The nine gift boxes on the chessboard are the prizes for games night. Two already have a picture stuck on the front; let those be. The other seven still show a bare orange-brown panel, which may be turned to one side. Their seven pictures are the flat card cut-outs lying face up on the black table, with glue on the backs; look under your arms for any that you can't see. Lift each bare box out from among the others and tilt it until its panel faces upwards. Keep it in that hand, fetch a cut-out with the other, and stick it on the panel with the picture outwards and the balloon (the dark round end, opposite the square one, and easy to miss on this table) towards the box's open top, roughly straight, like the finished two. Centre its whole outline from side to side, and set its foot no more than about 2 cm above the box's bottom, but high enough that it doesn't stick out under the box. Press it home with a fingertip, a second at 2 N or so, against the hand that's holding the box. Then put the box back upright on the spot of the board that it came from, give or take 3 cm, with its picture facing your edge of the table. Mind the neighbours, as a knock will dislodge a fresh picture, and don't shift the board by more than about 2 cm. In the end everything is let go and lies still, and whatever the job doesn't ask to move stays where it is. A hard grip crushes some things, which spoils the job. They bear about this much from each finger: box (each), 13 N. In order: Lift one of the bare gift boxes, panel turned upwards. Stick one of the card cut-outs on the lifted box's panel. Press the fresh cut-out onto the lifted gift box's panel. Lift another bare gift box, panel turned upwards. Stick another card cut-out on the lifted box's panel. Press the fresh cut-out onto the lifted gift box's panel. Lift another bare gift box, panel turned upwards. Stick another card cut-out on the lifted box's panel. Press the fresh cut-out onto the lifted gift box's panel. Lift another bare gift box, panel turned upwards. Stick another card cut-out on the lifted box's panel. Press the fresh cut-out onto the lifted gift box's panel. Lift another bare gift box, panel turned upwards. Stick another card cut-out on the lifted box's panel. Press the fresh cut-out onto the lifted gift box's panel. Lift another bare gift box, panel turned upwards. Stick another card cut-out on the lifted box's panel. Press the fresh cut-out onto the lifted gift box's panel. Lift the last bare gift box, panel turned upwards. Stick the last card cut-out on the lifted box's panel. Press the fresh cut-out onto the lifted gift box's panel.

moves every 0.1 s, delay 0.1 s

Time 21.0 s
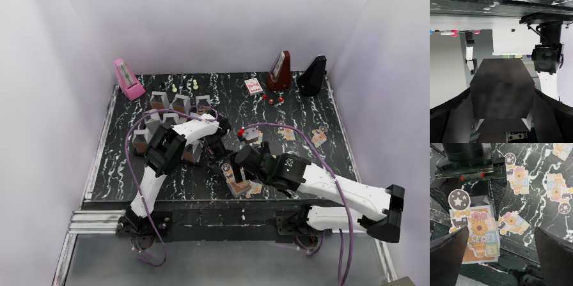C562 R519690334474573564594502535083 L510711328539554425590496544062

R504519497497499493500
R505517497498499494500
R505516497498499494500
R505515497498499495500
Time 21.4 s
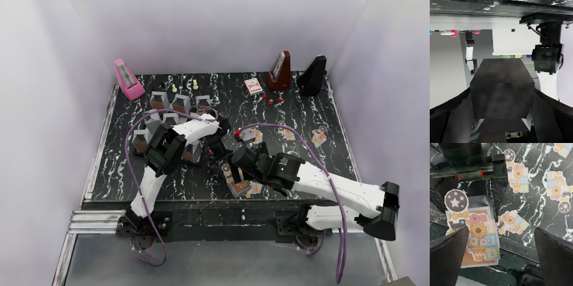C562 R519692334477575562594500535083 L510711328539554425590496544062

R506515497498499495500
R506512496498499496500
R506512496499499496500
R506512496499499496500
R506512497499500496500
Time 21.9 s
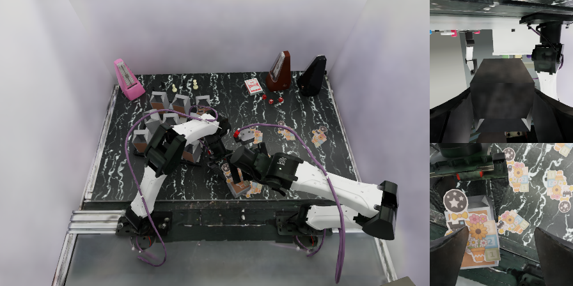C562 R519693334478575562594499535083 L510711328539554425590496544062

R506509497499500497500
R503505499
R503502499
R503502499
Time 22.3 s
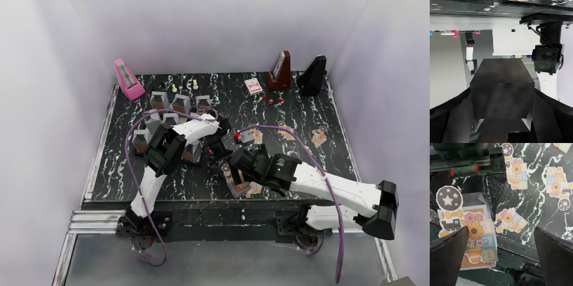C562 R520696334479576561594497535083 L510712328538555426590496544062

R503501499
R503501499
R503501499
R503501499
R503501500
R503501500
R503501500
R502501499
R502501499
R502501499
R503501500
R503500500
R502501499
R502500499
R502501499
R502500500
R502501500
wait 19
R500494499501499502500
R501487499503499504500
R501475497505499509500
R502465497506499513500
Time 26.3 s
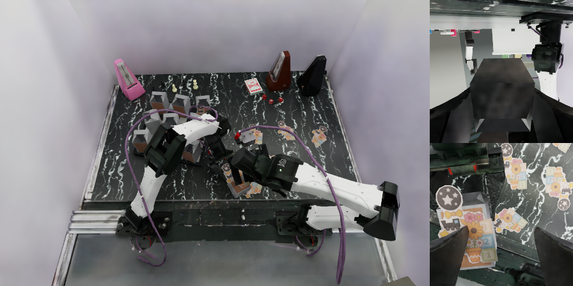C562 R521695333479576562594498535083 L510711327539553425590497544062

R497457497507498517500 L500503501
R492452498508497520500 L500505502503501500500
R495464509506502517506 L500506502503501500500
R500475520503507514506 L500506502503501500500
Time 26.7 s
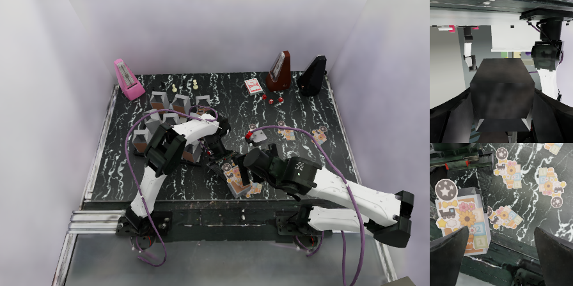C562 R525689331475572565594502534083 L510710327539552424589498545062

R506486532501511512505 L500507504505502500500
R510492538500514511500 L500508505507503501500
R507495536500512512500 L500508505508504501500
R505499535501510511500 L500509508511505501500
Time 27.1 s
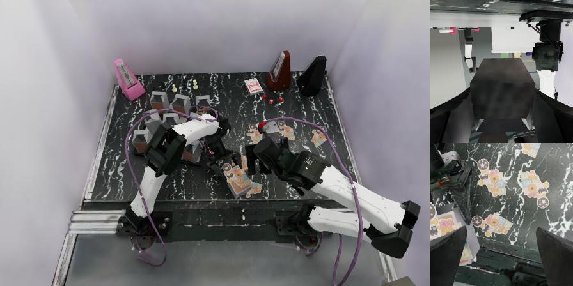C562 R534687339484571568598505518088 L510711327539553425590497544062

R505501536502510511500 L500510511513506501500
R506501539503510510500 L500511513516507501500
R497496532504505511500 L500510510513506501500
R498495533505505510500 L499511511514507501500
